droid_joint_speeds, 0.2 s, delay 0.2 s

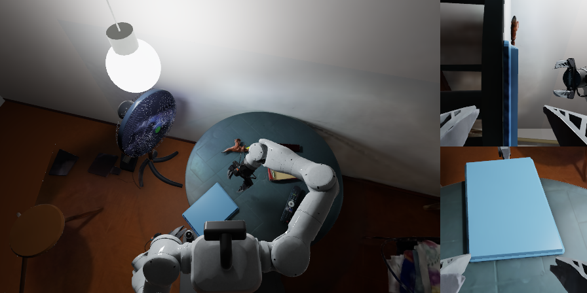R joints 8 -54 -32 -86 48 -7 60, 377 -53 154, -30 50 -81, 86 52 0, 78. L joints 127 -72 -106 -74 -54 42 -76, 191 216 11, 69 -73 0, 0 0 100, 61. Camera -102 -4 1391, 49 1 -87, -2 -100 -3

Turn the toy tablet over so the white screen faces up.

[0.00, 0.00, 0.00, 0.00, 0.00, 0.00, 0.00, 0.00, -0.12, -0.22, 0.03, -0.16, 0.00, 0.07, 0.32, 0.48]
